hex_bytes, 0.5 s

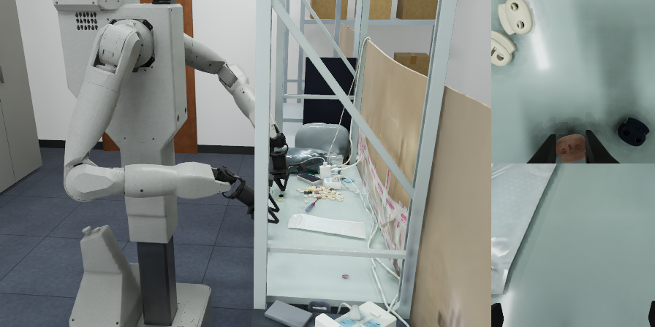R 101 688 1383, 82 56 -8, -10 -1 -100, 89. L 158 759 1779, 16 99 -6, -31 0 -95, 19. Base. Camera 782, 0 34 94, 100 0 0

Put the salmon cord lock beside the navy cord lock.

8008008008008008000207CA83A85E7EB80B814E10800800800
